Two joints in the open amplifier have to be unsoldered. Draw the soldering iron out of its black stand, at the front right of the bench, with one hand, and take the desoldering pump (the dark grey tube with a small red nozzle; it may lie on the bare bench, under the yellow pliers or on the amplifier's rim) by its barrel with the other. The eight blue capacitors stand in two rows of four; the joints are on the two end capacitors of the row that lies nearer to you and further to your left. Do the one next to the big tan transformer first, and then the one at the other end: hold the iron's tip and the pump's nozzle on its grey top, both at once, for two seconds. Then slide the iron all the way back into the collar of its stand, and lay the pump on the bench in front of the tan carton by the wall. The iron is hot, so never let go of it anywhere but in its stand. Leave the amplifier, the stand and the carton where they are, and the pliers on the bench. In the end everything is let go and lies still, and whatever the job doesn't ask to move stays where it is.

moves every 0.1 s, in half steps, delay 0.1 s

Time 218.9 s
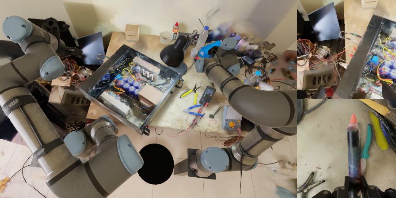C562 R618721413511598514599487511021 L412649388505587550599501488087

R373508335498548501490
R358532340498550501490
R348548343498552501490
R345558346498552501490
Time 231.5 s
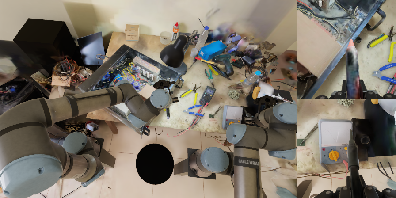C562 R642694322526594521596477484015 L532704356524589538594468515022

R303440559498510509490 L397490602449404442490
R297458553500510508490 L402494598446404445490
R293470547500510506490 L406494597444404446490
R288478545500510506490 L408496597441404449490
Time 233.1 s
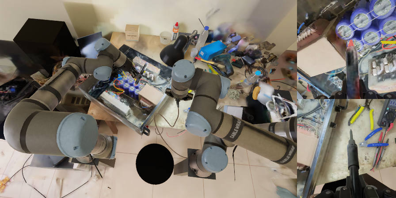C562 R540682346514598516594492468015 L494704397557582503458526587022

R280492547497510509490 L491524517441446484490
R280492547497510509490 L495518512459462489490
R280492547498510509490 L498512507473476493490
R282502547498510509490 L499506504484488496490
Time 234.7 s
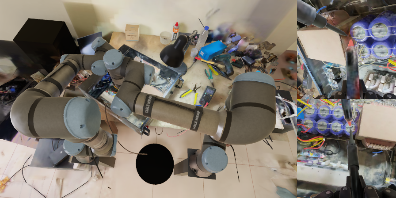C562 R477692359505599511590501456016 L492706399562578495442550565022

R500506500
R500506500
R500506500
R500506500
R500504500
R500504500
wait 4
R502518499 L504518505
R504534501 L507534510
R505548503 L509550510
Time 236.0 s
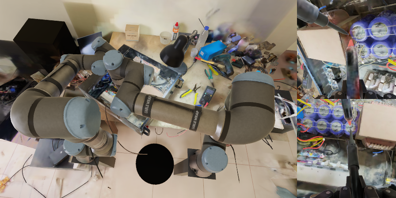C562 R477693359505599511590500456015 L493707400562578496442550565022

R505556503 L509562510
R502550501 L506556507
R501540502 L505548503
R500530500 L502536501
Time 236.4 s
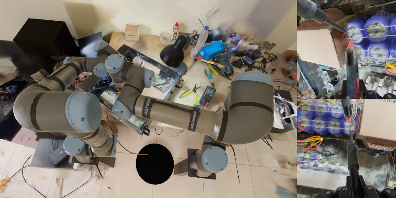C562 R477699360505599511590500456015 L493714401562578496442550565022

R500524500 L502530499
R500516500 L500520500
R500510500 L500514500
R500506500 L500508500
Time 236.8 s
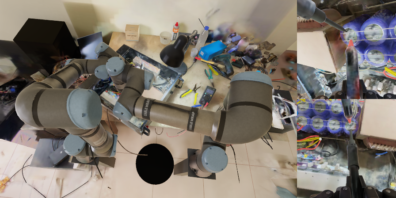C562 R477702360505599511590500456015 L494716401562578496442550565022

L499506498
L499504498
L499504498
L499504498
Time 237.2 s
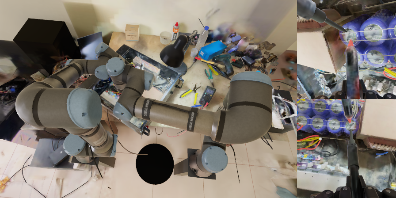C562 R477703360505599511590500456016 L494717401562578496442550565022

L499504498
L499504498
L499504498
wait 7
L501502502
R498500499
hold
hold
hold
hold
hold
hold
L501500502
hold
R502502499
hold
hold
hold
hold
hold
hold
L501500502
hold
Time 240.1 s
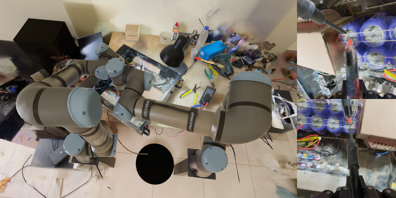C562 R477703359505599511590500456016 L494718401562578495442550565022

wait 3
R498478499500496500490 L499478504
R494456495500494500490 L497454505502500501490
R487442506498480501490 L478440517504498501490
R478434517496468501490 L461430530509496502490
R466446541494444500490 L421444551514492504490
R459462565492426500490 L387458569518490505490
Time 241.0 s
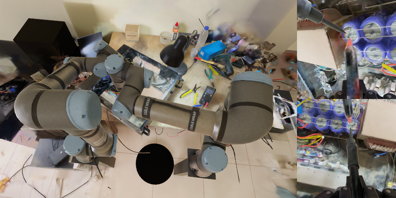C562 R476696360504599510594500465016 L490712403562578497441549565022

R453478581490412501490 L366472582519488507490
R450486590490406501490 L351480588521488506490
R454500585492416502490 L367492578519490507490
R460512575494426502490 L384502566516492506490
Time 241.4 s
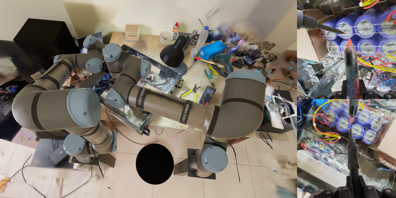C562 R470693370501600507600499500016 L474709413560580506437542565022

R471532557496448501490 L420524545512494505490
R479548540496464501490 L448542530509496502490
R487548525498478501490 L472544517504498501490
R492544515498488501490 L486540508
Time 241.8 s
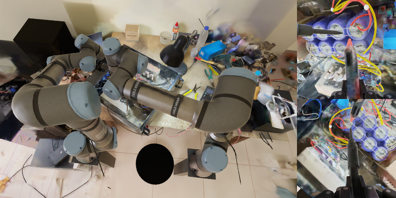C562 R467697376499600505598500522016 L465712418558580511435538565022

R496536507500494500490 L493532504
R499532504 L497524503
R499522502 L499516502
R499516502 L499510502
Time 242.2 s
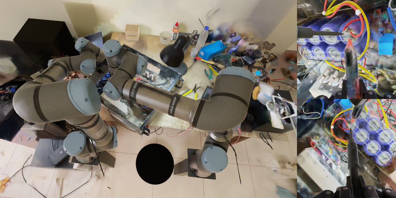C562 R467700377499600505597500524016 L464716418558580511435538565022

R499512502 L501504502
R498508501 L498504501
R500506500
R500506500
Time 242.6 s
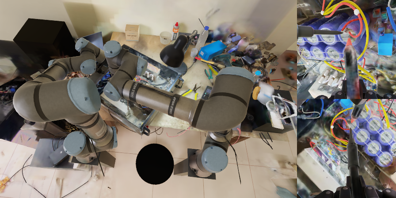C562 R467702377499600505597500524016 L464717418559580512435538565022

R500504500
R500504500
R500504500
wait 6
R498506501
R499508498 L500502500
R499506498
R499504498
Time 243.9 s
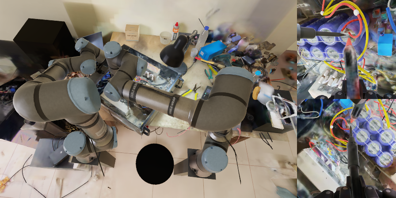C562 R467702377499600505597500524016 L464717418559580512435538565022

L501502502
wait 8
L500500500
R500500500
hold
L501500502
hold
hold
R500502500
hold
hold
hold
hold
hold
hold
R503480491 L501482510502500501490
R507458483 L504462520503500503490
R531428464501504498490 L508428541506504507490
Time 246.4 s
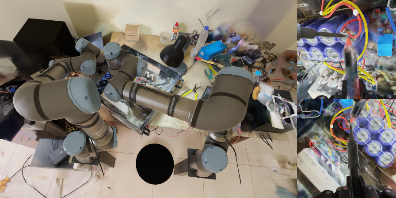C562 R467703376499600505597499524016 L464717419558581512434538565022

R549398448501506498490 L513398559507506510490
R591396433502510493490 L523388591516516526490
R625404423503512491490 L531386618524524539490
R658420415505514488490 L540414649532538559490
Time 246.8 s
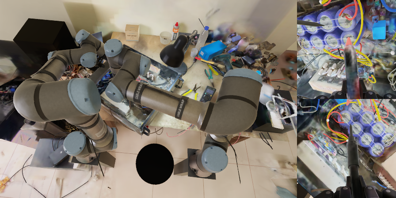C562 R474692370501600505598498521016 L466705427553584513435530570022

R678432411507514488490 L548438674539548574490
R691444412507514488490 L554458688540558586490
R697452412507514488490 L558472700538564593490
R702462416507514488490 L559484704533566597490
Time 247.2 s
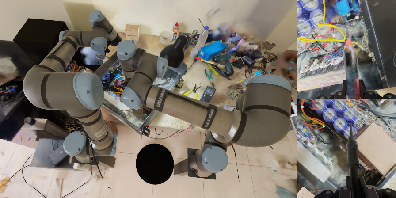C562 R499683358508599508599491515016 L472699451523595519450495586022

R706470420505514488490 L560492706527568598490
R709480425505512490490 L554512695520564594490
R712488428505512490490 L551528683514560588490
R713500432506510492490 L543552665506552577490
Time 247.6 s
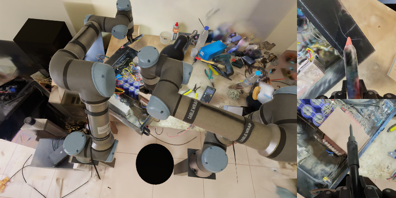C562 R521681350513599509599487510016 L477699472494597525477474594022

R713508436504510493490 L535570650503546566490
R714516440504508493490 L528584634500538556490
R715520444504508493490 L522594621497532547490
R715524444504508493490 L517586599498526536490
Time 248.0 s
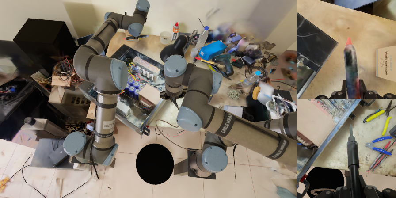C562 R547682342516598510598483506016 L481708490473592529503470595022

R716524446505508494490 L514576581498520530490
R716526446505508494490 L510554553498514520490
R716526446505508494490 L506534534500508513490
R715526444505508494490 L505518517500506506490
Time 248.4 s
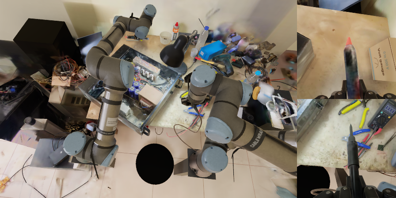C562 R573684335519597511598480502016 L482717499465588531513472595022

R715526444505508494490 L503508510
R715526444505506494490 L504502505
R714526442505506494490 L503498503
R714526442505506494490 L503498503
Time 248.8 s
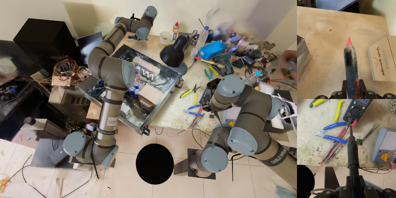C562 R599688329522597512598478499016 L482718500464588531515473595022

R714526442504508493490 L502498501
R712526441504508493490 L502498501
R713526438504508493490
R709534431504508493490
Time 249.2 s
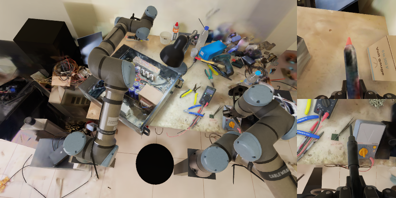C562 R624691323525596513597476496016 L482718500464588531515472595022

R707544423504508493490
R692556415504508493490
R677568409504508493490
R647574425504506493490
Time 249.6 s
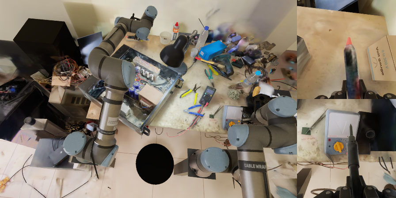C562 R650698313528595514596473492016 L482718500464588531515472595022

R619578444505504494490
R584576473503504495490
R559572495
R535552504
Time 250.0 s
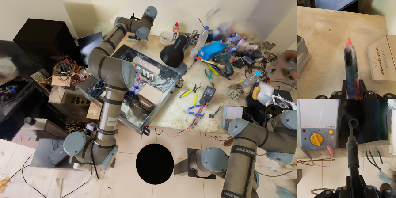C562 R661706309530594514595471490016 L482718500464588531515472595022

R520534504
R509518503
R505508503
hold
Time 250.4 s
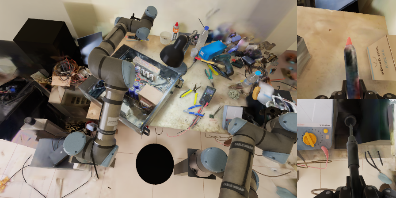C562 R664710309530594514595471489016 L482718500464588531515472595022

hold
hold
hold
R505510509 L495512512
R508522519 L490524524500498500490
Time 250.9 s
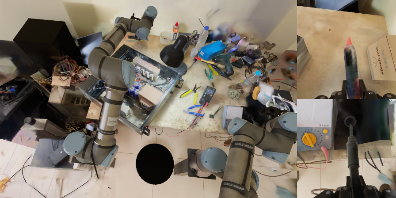C562 R664711310530594514595471489016 L482718500464588531515472595022

R514536531 L482546537
R518544545 L474564545500496500490
R520550554 L466580546
R522554558 L461594545
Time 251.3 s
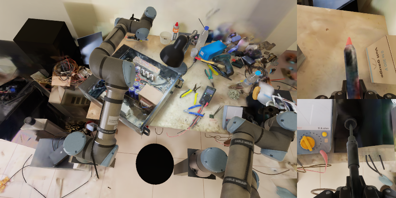C562 R666715314530594514595471489016 L480723505464588531514472595022

R520548554 L458600542
R519544549 L457604538
R516534539 L458604535
R512528534 L458602534
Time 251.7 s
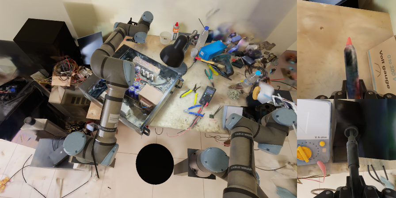C562 R668721320530594514595471489016 L476735510464588531514472595022

R511524528 L464590527
R510522526 L470578524
R509522524 L474562518
R509520524 L480550516
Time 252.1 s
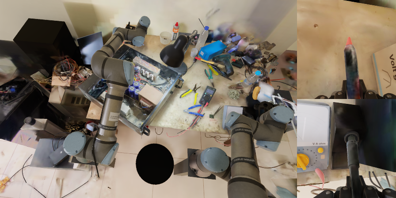C562 R669724323530594514595471489016 L472745513464588531514472595022

R509520522 L483540513
R509520522 L484536511
R507514517 L490526507
R503510511 L493518504
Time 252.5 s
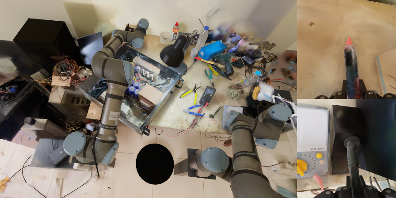C562 R671726326530594514595471489016 L470749514464588531514472595022

R502506508 L495512504
R501502504 L496508501
L496508501
L498506501
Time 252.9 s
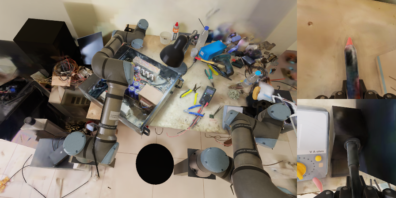C562 R671727327530594514595471489016 L469750515464588531514472595022

L498506499
L498506499
L498506499
L498506499
L498506499
L498506499
L498506499
L498506499
L498506499
R500502500500500500527 L499504498498500501514
R500502500500500500527 L499500498498500501514
R500502500500500500527 L501500498498500501514
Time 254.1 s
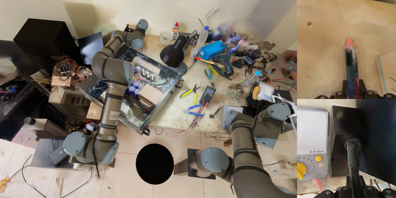C562 R671727327530594514595471489016 L469751515464588531514472595022

R500502500500500500527 L502498499500500500514
R500502500500500500519 L502498499500500500512
L502494501
R496488499 L502478501
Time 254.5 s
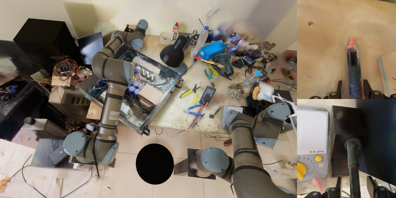C562 R671727327530594514595471489042 L469751515464588530514473595036

R493476496 L502462501
R486454494 L502430501
R481432493 L503396503
R474412491 L503362503
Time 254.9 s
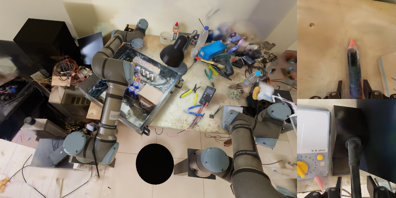C562 R669723326530594514595471489042 L469746515464588530514473595036

R469398488 L503340503
R471404488 L503328503
R475412487 L502324501
R483436491 L502342501
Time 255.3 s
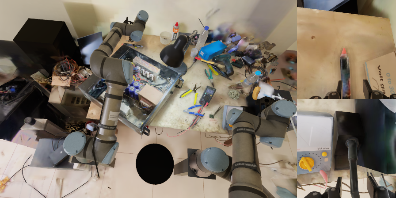C562 R666713325530594514595471489042 L469731515464588530514473595036

R489458493 L502362501
R495474497 L502400499
R498486499 L502432499
R500490500 L502456499
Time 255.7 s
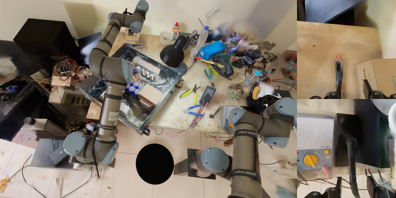C562 R665709324530594514595471489042 L469717515464588530514473595036

R500494500 L502470501
R500494500 L502478501
R500494500 L502482501
R500494500 L502486501
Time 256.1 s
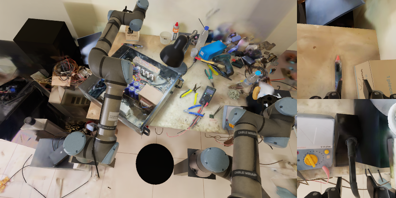C562 R665709324530594514595471489042 L469715515464588530514473595036

R500496500 L502490501
R501496502 L502490499
R501496502 L502492499
R501496502 L502492499
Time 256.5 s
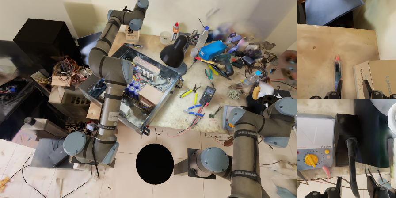C562 R665708324530594514595471489042 L469714515464588530514473595036

L502494499
L502494499
L502494501
L502494501
L502494501
L502494501
L502496499
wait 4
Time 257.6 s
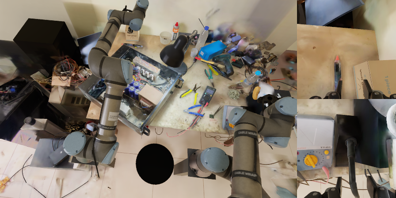C562 R665708325530594514595471489042 L469714515464588530514473595036

hold
hold
hold
hold
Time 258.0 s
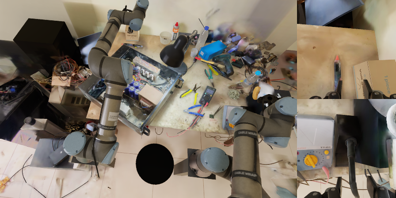C562 R665708325530594514595471489042 L469714515464588531514472595036

hold
hold
hold
hold
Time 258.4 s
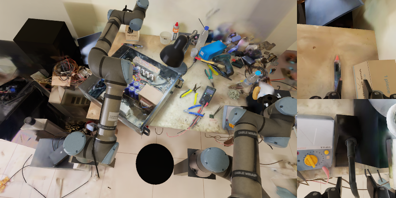C562 R665708325530594514595471489042 L469714515464588531514472595036

hold
hold
hold
hold
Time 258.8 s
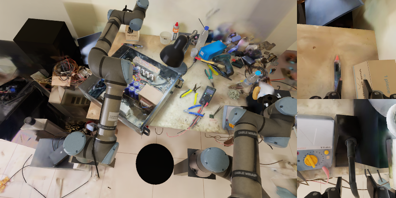C562 R665708325530594514595471489042 L469714515464588531514472595036

hold
hold
hold
hold
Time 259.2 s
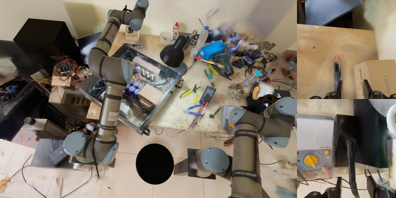C562 R665708325530594514595471489042 L469713515464588531514472595036

done
